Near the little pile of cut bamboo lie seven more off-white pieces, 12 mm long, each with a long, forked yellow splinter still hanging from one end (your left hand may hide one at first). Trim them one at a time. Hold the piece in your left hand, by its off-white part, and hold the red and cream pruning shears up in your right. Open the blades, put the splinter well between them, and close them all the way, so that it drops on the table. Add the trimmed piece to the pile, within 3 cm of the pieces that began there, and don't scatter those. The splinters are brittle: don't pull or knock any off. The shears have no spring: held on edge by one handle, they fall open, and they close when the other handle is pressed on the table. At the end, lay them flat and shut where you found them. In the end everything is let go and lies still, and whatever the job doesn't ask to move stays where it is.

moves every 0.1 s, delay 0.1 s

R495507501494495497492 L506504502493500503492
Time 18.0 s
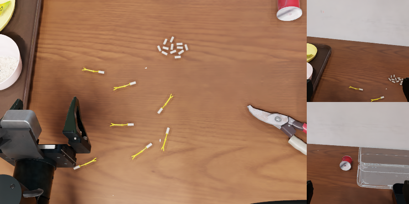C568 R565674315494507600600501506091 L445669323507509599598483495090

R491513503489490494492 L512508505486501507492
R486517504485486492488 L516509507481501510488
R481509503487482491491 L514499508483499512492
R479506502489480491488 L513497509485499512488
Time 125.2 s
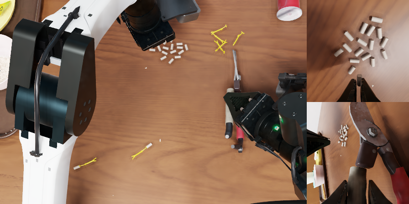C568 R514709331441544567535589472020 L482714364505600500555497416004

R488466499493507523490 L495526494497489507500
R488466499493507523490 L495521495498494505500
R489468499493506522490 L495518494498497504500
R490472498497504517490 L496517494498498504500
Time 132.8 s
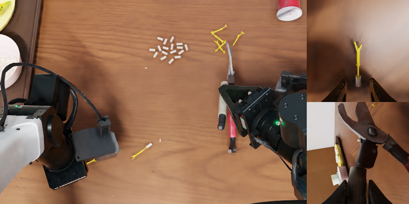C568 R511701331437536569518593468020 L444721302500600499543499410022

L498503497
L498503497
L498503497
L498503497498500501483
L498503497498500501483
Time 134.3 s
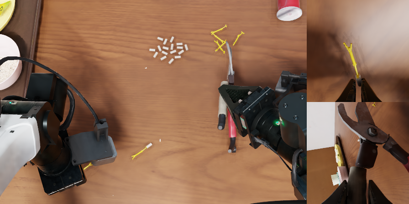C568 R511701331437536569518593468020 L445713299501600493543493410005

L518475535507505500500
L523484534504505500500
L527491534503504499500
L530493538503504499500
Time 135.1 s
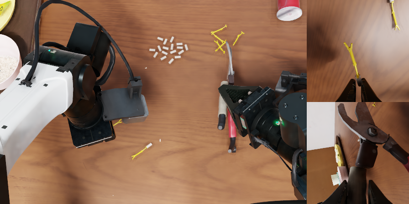C568 R511701331437536569518593468020 L460709319500600498532498405005

L535494542504504498500
L536494540504505498500
L536494539504505498500
L536494538504505498500
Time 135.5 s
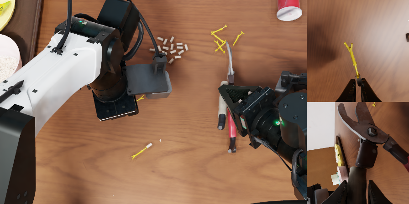C568 R511701331437536569518593468020 L471708331502600501528500404005

L535494537504505498500
L535495536503505498500
L536495536503505498500
L536495536503505498500
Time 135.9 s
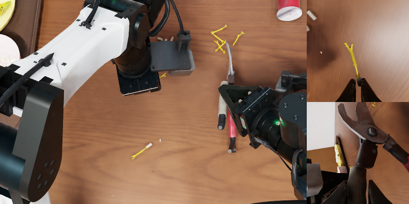C568 R511701331437536569518593468020 L480708342503600503523503403005

L537495535503505498500
L538496535503506498500
L536496533503506498500
L528497523502504498500
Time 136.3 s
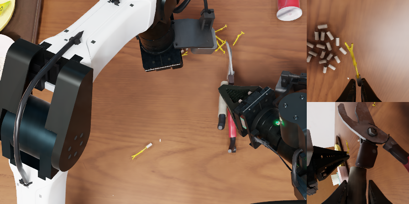C568 R511701331437536569518593468020 L489708352504600505519504402005

L526497518502505498500
L525497515502506498500
L526498515503506498500
L523498511502506499500
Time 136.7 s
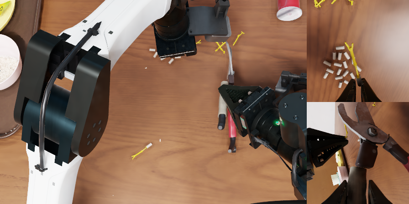C568 R511701331437536569518593468020 L496708358505600506517505402005

L521499508502506499500
L519499506502506499500
L519499505502506499500
L518499505503506499500
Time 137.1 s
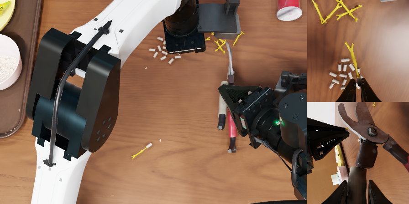C568 R511701331437536569518593468020 L499709359505600506514506401005

L518499504502505499500
L518500503502504499500
L517499504502504499500
L514499503501503499500
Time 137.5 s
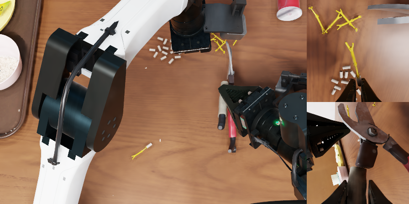C568 R511701331437536569518593468020 L502709359506600507512506401005

L512498503502503499500
L510498502
L510498502
L510498502
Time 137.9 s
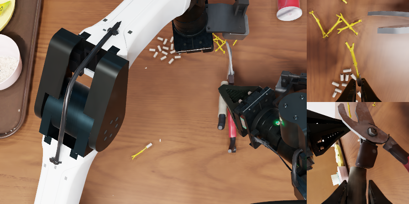C568 R511701331437536569518593468020 L503709359506600507511506401005

L509498502
L505499501
L502500501
L500500502
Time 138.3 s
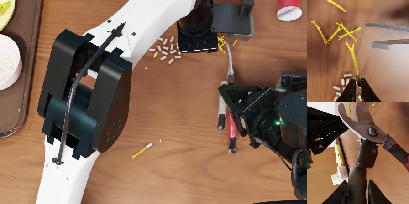C568 R511701331437536569518593468020 L505709360507599508510507401005

hold
hold
hold
L503499499499500498500
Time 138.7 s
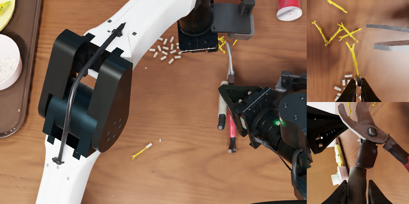C568 R511701331437536569518593468020 L505709360507599508509507401005

L505499497498500497500
L509499495496500494500
L511499493495500493500
L509500493496500494500
L508500492496500494500
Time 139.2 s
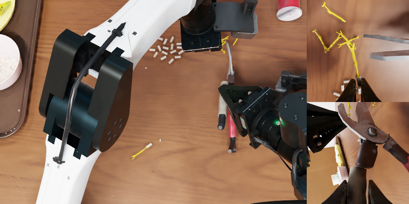C568 R511701331437536569518593468020 L508708359513599505509504400005

L508500492495500495500
L508500491495500494500
L506500493496500495500
L506499493496500495500
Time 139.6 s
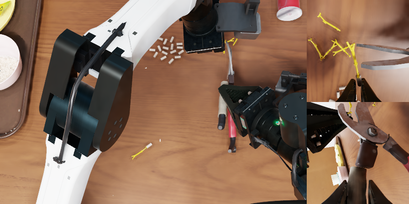C568 R511701331437536569518593468020 L510708357518598502508501400005

L507499493496500495500
L505499494497500496500
L503500495497500497500
L501500496
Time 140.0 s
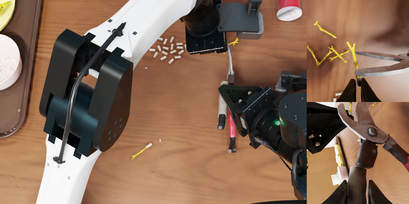C568 R511701331437536569518593468020 L512707356521598500507498400005

L501500497
L500500497
L499500497
L499501498
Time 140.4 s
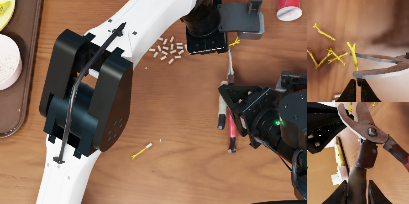C568 R511701331437536569518593468020 L513707356522598499507497400005

L499501498
L499501498
hold
hold
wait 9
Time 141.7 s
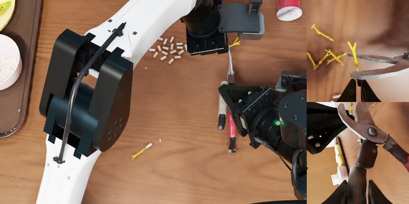C568 R511701331437536569518593468020 L513708355522597498507497400004

hold
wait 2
R501503500503498496490
R502505500506496492490
R504508500509494488490
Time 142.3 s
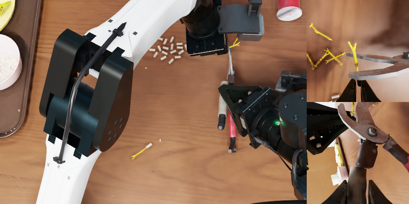C568 R511701331437536569520593470020 L512708355522598498507496400004

R505512500511493484490
R506514501512492482490
R508514502514492480490
R510513503515491479490
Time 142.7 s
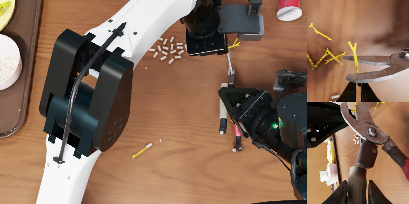C568 R512704331438539568536591481020 L512708355522598498507496400004

R511512504516491478490
R512515503513492480490
R511520502509494482490
R509522499505495485490
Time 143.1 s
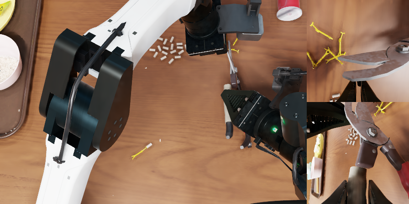C568 R515708331439542567553585495020 L512708355522598498508496400004

R508520499504495487490
R507517499503496489490
R507513500502497492490
R506512499502498493490
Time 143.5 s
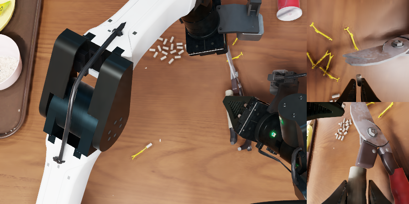C568 R516712331440546566562579501020 L512708355522598498508496400004

R506513499501498493490
R506515498501498492490
R506517498500497492490
R506516498500498493490
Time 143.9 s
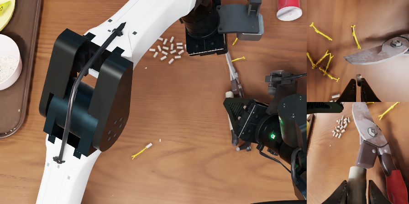C568 R516714331441547565566575505020 L512708355522598498508496400004

R506513498499499495490
R506512498498500496490
R506512498497501497490
R506512498497501497490
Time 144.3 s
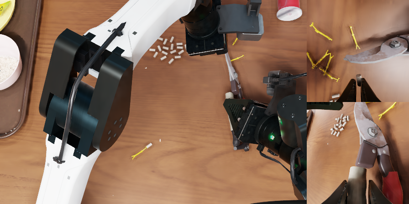C568 R516714331441547565567574508020 L512708355522598498508496400004

R506512497497501497490
R506511497497501498490
R506511497496501498490
R506511496496501498490
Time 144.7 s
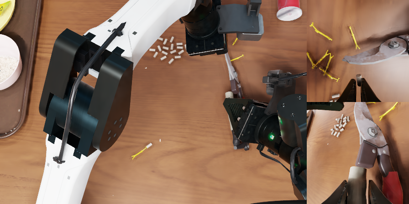C568 R516714331440547565567574509020 L512708355522598498508496400004

R505510496496501498490
R505510495496501498490
R505510496496502498490
R505509496497502498490
R505509496497502498490
R505510496496502498490
R505510495496502498490
R501503496496502502490 L495499500
R497496496496503505490 L491498500
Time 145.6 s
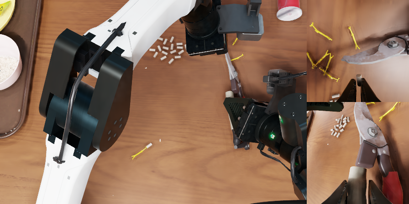C568 R516714331440547565567573509020 L512708355522598498508496400004

R496490497495505509490 L487497501499493501500
R495484499494506512490 L486492502499486502500
R495478500495507514490 L483490505499479503500
R493472501496506515490 L480489506498474504500
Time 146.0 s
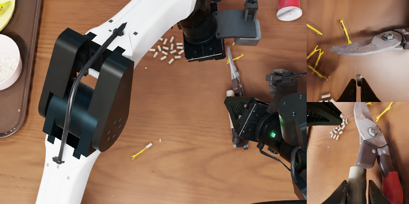C568 R517714331441547566563578500020 L510710353520598495516492402004

R491470500495507519490 L478491506498472505500
R489467500493509522490 L478493506498471505500
R488467500492509524490 L477494505498471506500
R487466500492509525490 L477494505498471506500
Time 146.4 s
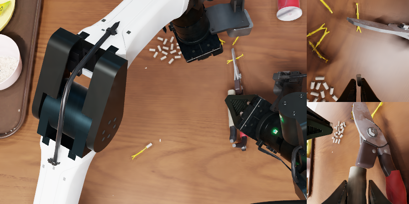C568 R515711331441546567550585486020 L506710353517598495541489409004

R488467500491509525490 L477495506499470506500
R487467499491508525490 L478496506499470506500
R488466499492508525490 L478497506499470506500
R488467499492508524490 L478498506500470506500
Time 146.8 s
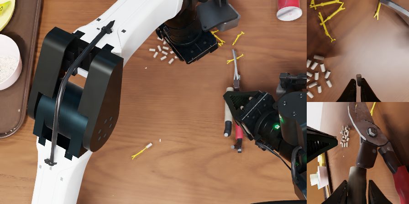C568 R514708331440543568531590469020 L502711354513599495564488424004

R488467498493507523490 L479500506500470506500
R489467499494506522490 L481501506501470506500
R491470499497504517490 L486503508502470506500
R492473499501502513490 L489505509502470507500
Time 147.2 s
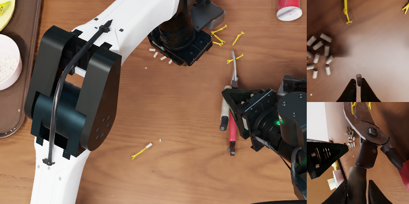C568 R512705331439541568513590458020 L498714354508599494583490445004

R492476499505499507490 L491506510502470507500
R492478498508497502490 L492510509502470507500
R493480498510495500490 L493515508502470507500
R493481498511495498490 L493519507501471507500
